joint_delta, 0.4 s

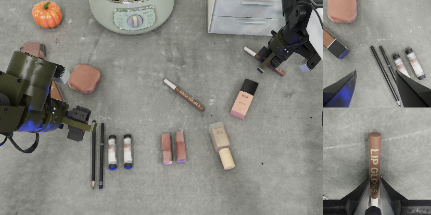R joints -1 139 119 -54 -7 133, 540 -296 15, 25 12 -96, -71 69 -10, 12. L joints -24 79 62 -46 -1 -3, 305 168 141, 39 -17 -90, -35 -94 2, 50. Camera 21 -10 703, 48 0 -88, -1 -100 0

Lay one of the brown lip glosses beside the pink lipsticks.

R500493503494504499488 L554446481532554613501
